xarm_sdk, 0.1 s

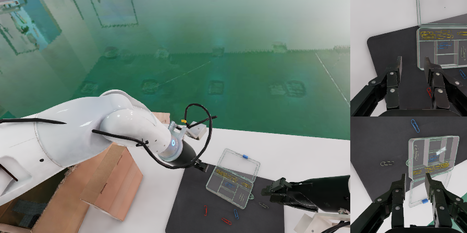R 445 -146 108, 14 48 -87, 25 83 50, 29. L 493 73 110, 26 -27 -93, -32 -93 18, 35. Camera 225 20 713, 60 25 -76, 26 -96 -12
right.set_servo_cartesian([445.4, -146.1, 107.8, 150.2, -0.3, 163.2])
right.set_gripper_position(264)
left.set_servo_cartesian([493.1, 73.3, 109.7, 168.9, -19.4, -15.2])
left.set_gripper_position(310)

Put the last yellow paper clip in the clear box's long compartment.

right.set_servo_cartesian([446.1, -145.1, 109.6, 149.9, -0.3, 163.2])
right.set_gripper_position(270)
left.set_servo_cartesian([493.0, 73.3, 109.8, 168.9, -19.4, -15.2])
left.set_gripper_position(298)
